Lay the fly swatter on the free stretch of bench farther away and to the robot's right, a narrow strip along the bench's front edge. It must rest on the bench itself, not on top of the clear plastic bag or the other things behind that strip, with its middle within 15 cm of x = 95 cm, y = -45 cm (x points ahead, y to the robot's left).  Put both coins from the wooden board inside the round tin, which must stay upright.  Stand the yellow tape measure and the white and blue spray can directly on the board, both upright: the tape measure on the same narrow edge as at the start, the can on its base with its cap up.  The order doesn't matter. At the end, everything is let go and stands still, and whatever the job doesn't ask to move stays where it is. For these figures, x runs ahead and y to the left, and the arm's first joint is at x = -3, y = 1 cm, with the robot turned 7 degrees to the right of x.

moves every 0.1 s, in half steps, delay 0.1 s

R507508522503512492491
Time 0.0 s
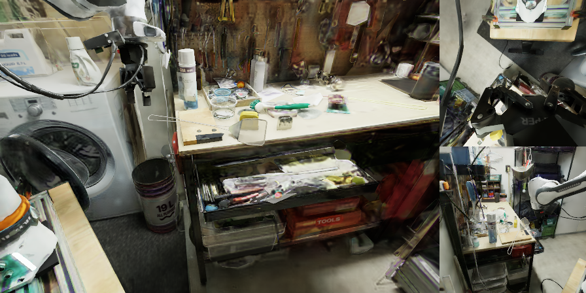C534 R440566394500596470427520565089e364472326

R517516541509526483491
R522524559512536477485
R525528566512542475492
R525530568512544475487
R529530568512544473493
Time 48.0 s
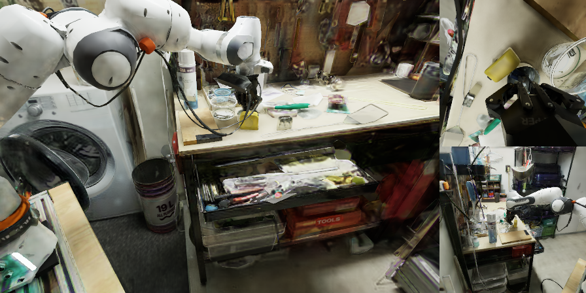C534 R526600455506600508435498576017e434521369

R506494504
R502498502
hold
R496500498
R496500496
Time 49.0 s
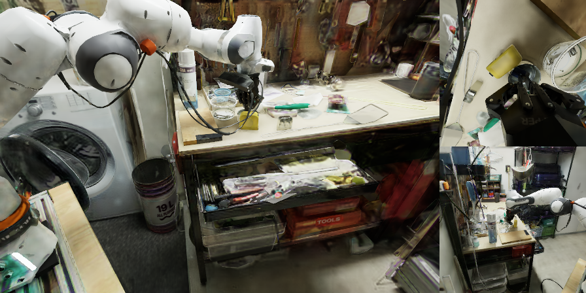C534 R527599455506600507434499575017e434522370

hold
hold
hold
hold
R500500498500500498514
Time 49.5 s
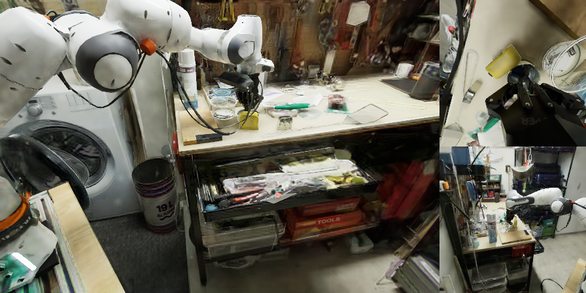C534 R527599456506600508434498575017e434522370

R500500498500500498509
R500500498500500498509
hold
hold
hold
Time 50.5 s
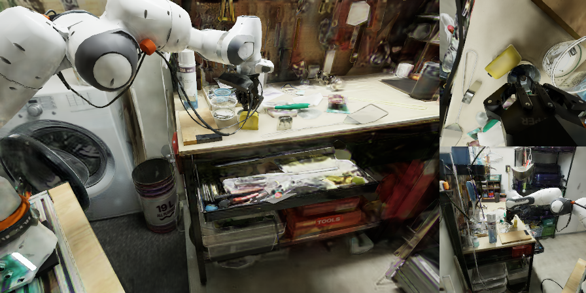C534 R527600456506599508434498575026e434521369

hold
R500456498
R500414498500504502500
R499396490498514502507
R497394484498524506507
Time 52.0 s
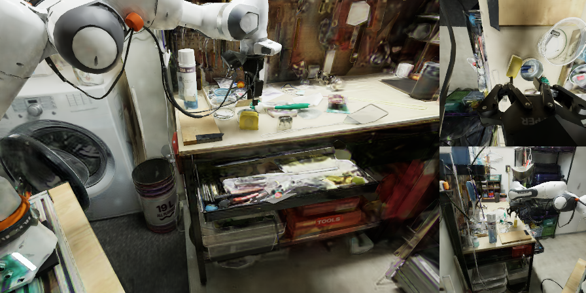C534 R529582444505600503483498599059e431513367

R481500479497538508500
R481502483497534508500
R481502485499532508500
R481502485499532508500
R481500489499528508500
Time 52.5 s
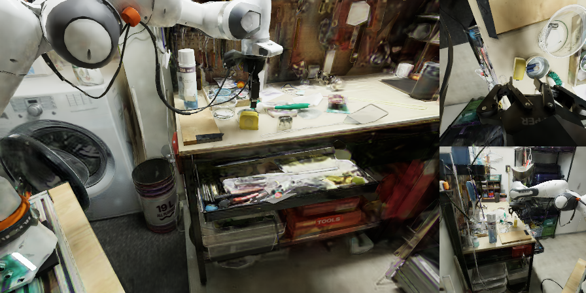C534 R529582439503600501506499600061e431511365

R482500495499518508500
R482500501498510506500
R482500505498506506500
R484502507500504506500
R484502507
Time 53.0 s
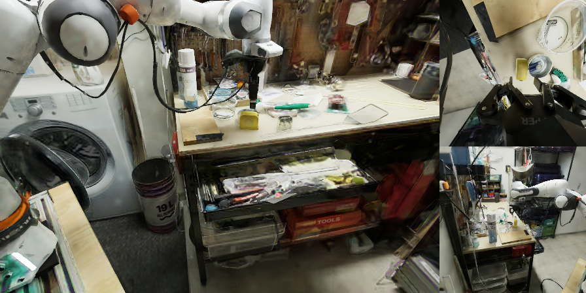C534 R528582437502600500515500599061e430510365

R489500509
R492500507
R496498506
R500498504
R504498502
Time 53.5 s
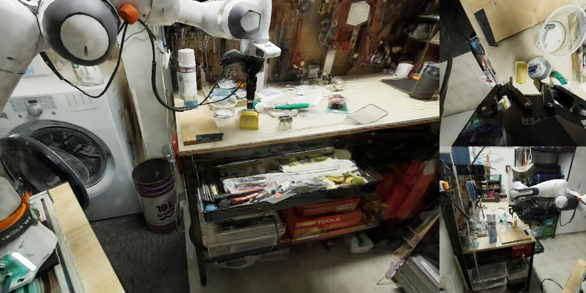C534 R526583438499600500516500599061e430510365

R504498502
R504498502
R504500502
hold
R504502500
R504504500
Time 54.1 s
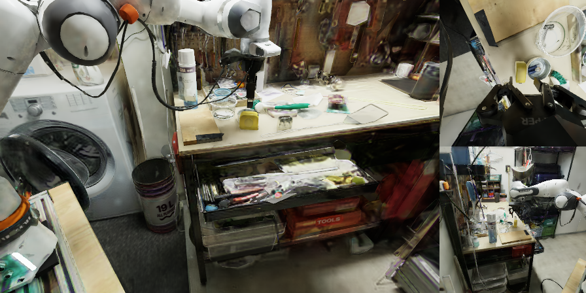C534 R526582438500600500516500599061e430511365

R502504500
R502504502
R502504502
R502534502
R500562502
R500590502
R500578502
R500568500
R498552498
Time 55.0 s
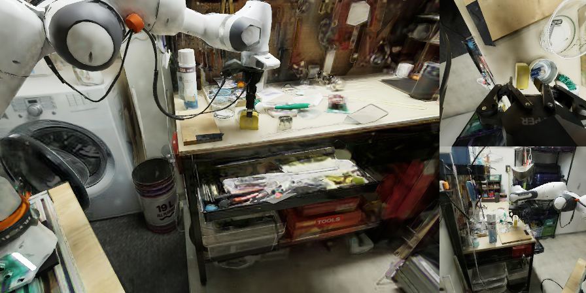C534 R526593438498600499516501599061e431513366

R498532498
R498518498
R498508500500500496460
R498502500500500496460
R498502500500500496460
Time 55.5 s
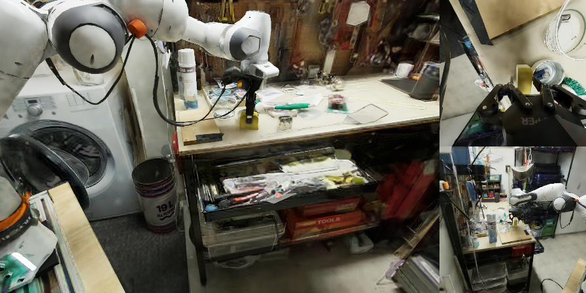C534 R526598438498600499516501599053e432514366

R498502500500500496460
R498502498500500496462
R496502498500500496466
R496502498500500498466
R496502498500500498466
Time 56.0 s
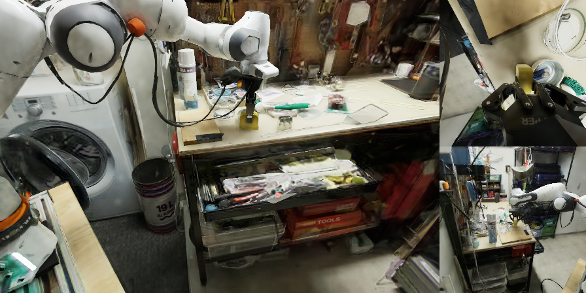C534 R526598438499600500516500599034e432513366

R498502498
R498502498
hold
hold
R498480498
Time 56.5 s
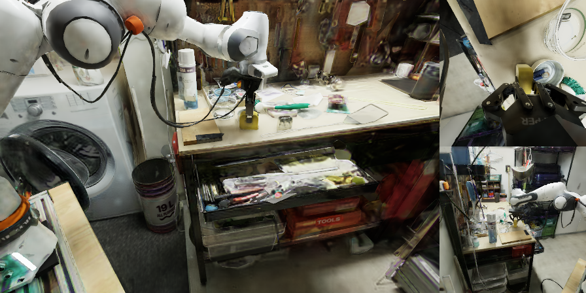C534 R526598438500600500516500599034e431512365

R498458498
R498436498
R498414498
R500420500
R502436502
R504458502
R504472504
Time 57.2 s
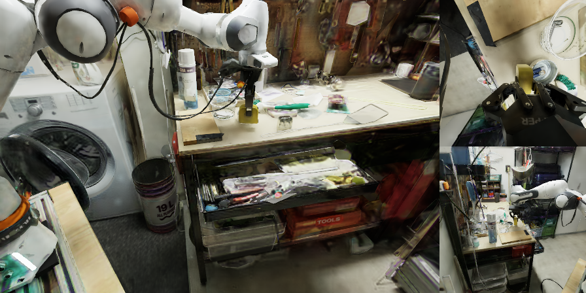C534 R525590437501600500516500599034e429509365

R506478504
R506476504
R506478506
R509482507
R509490507
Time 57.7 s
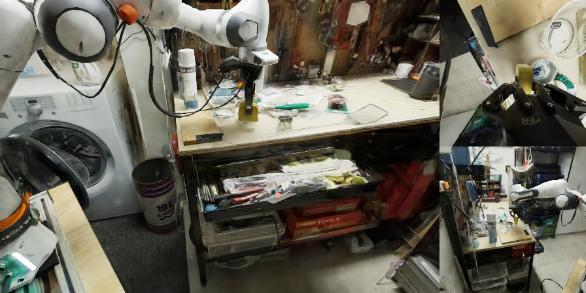C534 R525588437500600499516501599034e429509365

R507498508
R504504506
R502506506
R500506504
hold
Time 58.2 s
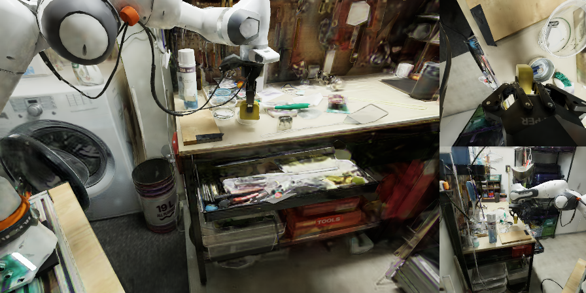C534 R526587438500600499517501599034e430510365

hold
R498496500
R498496500
R498496498
hold
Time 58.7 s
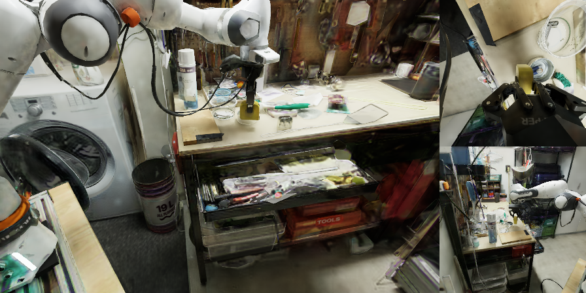C534 R526587438500600500516500599034e430511365

hold
R498498496
R498498496
R498498496
R469498492500486500490
R439498488500472500490
R439500488500474500490
R421498483500468500490
R410498476500462498490
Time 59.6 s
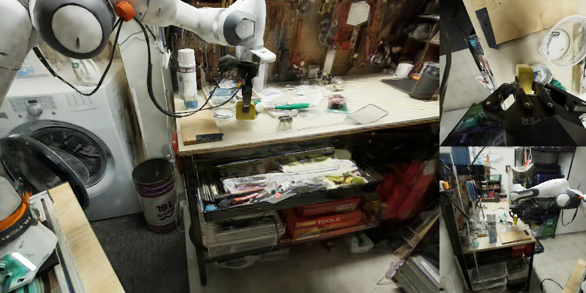C534 R521587439499600500505500600034e428507364

R426500475500470498490
R416502472500466498490
R410502470500462498490
R426502473500470498490
R418500471502468496490
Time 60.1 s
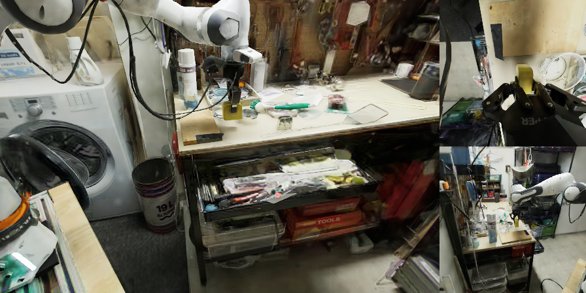C534 R508587437498600499483501599034e420496360

R412500472502462496490
R430500475502470496490
R420500473502468496490
R418498473502464496490
R432498477504470496490
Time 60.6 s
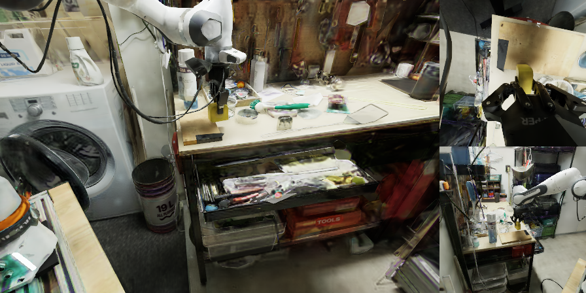C534 R495587436498600499463501593034e412489356

R434498476502472496490
R440498476504474496490
R446498478504474496490
R457498481504480496490
R469504484504486494490
